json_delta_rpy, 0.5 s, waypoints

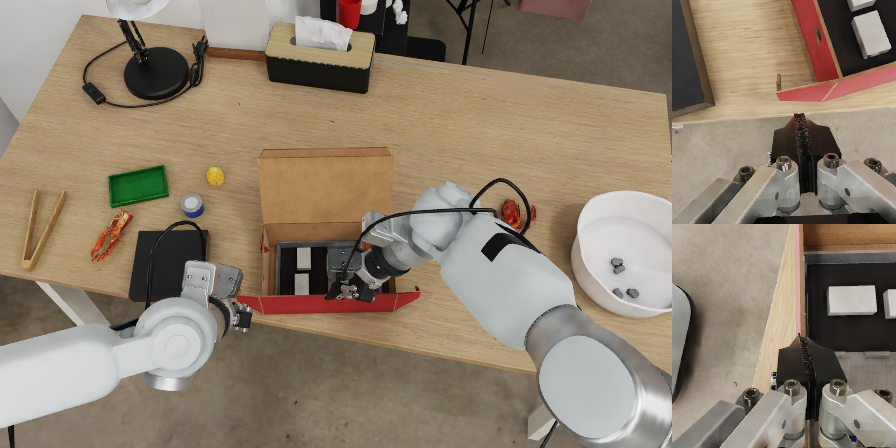R 555 27 77, -11 52 -85, 99 17 -3, 3. L 507 175 90, 45 -2 -89, -5 -100 0, 0. Camera 170 -43 1049, 48 7 -88, 15 -99 0

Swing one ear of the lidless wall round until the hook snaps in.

{"right": {"position": {"x": 0.0, "y": -0.1, "z": 0.0}, "rotation": {"roll": -0.1, "pitch": -0.1, "yaw": 0.1}, "grip": 0.00}, "left": {"position": {"x": 29.3, "y": 7.7, "z": -22.1}, "rotation": {"roll": 0.1, "pitch": 0.5, "yaw": 0.1}}}
